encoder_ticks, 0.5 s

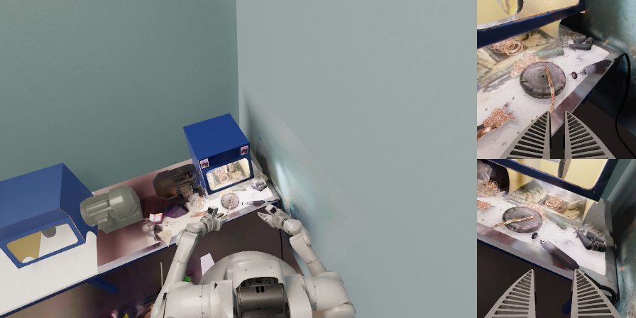R joints -63 -24 -11 -130 -13 -56 31, 528 -117 75, 68 35 -64, 61 -76 23, 59. L joints 57 25 6 -127 -21 69 -16, 515 121 63, 59 -41 -70, -48 -87 10, 20. Camera -122 46 1322, 65 -2 -76, -6 -100 -2
1336,1778,1920,566,1898,1414,2398,59,2699,2334,2111,604,1811,2830,1871,20

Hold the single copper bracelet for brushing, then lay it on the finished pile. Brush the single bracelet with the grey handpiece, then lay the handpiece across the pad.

1539,1755,1859,770,1944,1423,2501,60,2628,2362,2159,664,1804,2829,1862,20
